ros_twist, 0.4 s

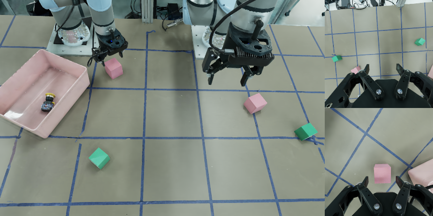R 218 -149 80, -1 0 -100, 60 -80 -1, 87. L 523 227 337, 20 1 -98, -5 -100 -2, 87. Camera 865 17 797, -49 6 -87, 2 100 6

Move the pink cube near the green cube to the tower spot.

right_twist: {linear: {x: 0.003, y: 0.000, z: -0.058}, angular: {x: 0.00, y: 0.00, z: 0.01}}
right_gripper: {position: 0.088}
left_twist: {linear: {x: 0.000, y: 0.000, z: 0.000}, angular: {x: 0.00, y: 0.00, z: 0.00}}
left_gripper: {position: 0.088}
